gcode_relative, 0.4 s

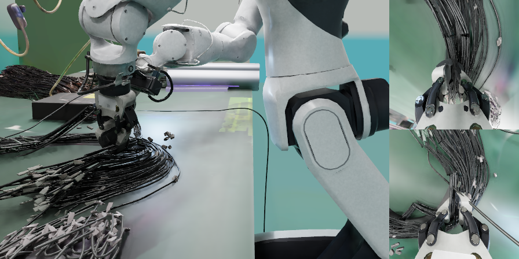R 471 128 64, 66 22 -72, 26 -96 -5, 3. L 380 429 68, 4 -25 -97, -86 48 -16, 6. Camera 194 1339 292, 4 -98 -21, -100 -4 0

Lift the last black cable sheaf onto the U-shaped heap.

T1 G91 G1 X-1.8 Y0.8 Z-11.3 A-0.4 B0.5 C-0.5 S0.0
T2 G91 G1 X-0.3 Y-1.1 Z-8.6 A0.4 B0.7 C-0.5 S0.0
